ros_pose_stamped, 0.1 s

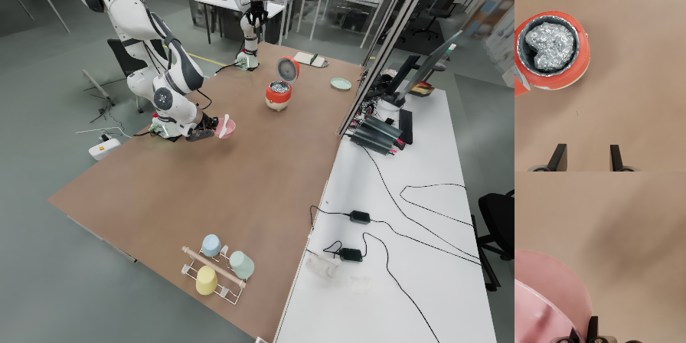R 362 -574 223, 1 58 -81, -80 -48 -35, 8. L 258 109 442, 19 -17 -97, -65 -76 1, 37. Camera 854 -1135 871, -22 54 -81, 89 45 6
right_pose: {position: {x: 0.3616, y: -0.5739, z: 0.2230}, orientation: {x: -0.850, y: 0.430, z: 0.132, w: 0.275}}
right_gripper: {position: 0.0075}
left_pose: {position: {x: 0.2580, y: 0.1085, z: 0.4416}, orientation: {x: 0.931, y: -0.342, z: 0.121, w: 0.047}}
left_gripper: {position: 0.0370}

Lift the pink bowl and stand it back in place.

right_pose: {position: {x: 0.3881, y: -0.6620, z: 0.1961}, orientation: {x: -0.839, y: 0.451, z: 0.137, w: 0.270}}
right_gripper: {position: 0.0000}
left_pose: {position: {x: 0.2585, y: 0.1075, z: 0.4419}, orientation: {x: 0.931, y: -0.342, z: 0.120, w: 0.047}}
left_gripper: {position: 0.0363}
